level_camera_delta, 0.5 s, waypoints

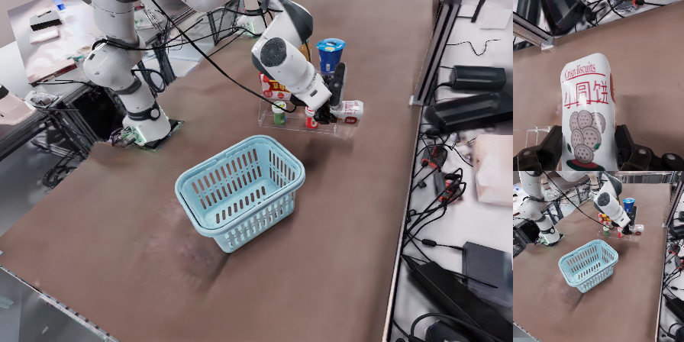R 186 584 761, 51 78 35, -26 53 -81, 49. Camera 743, -10 74 66, 99 13 0

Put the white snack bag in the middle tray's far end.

R452444559499501499460
